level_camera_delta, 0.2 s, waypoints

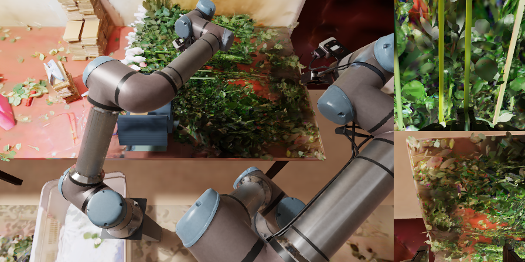R 389 581 489, 3 87 50, -100 1 5, 88. L -64 863 857, -34 94 -2, 7 0 -100, 6. Camera 1795, 0 88 47, 100 0 0

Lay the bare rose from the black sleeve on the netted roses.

L500500500500500500497
